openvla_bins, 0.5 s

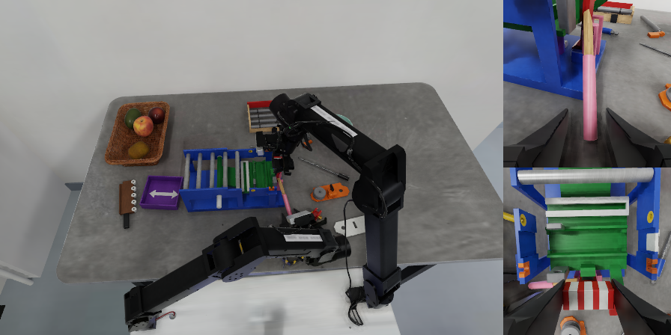R 74 -11 882, -23 55 80, -3 -83 56, 48. L 120 149 925, -29 -49 82, 94 -30 15, 37. Camera 865, -1 -57 -82

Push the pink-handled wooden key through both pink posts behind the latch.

128 128 128 128 128 128 8 128 127 128 128 128 128 109
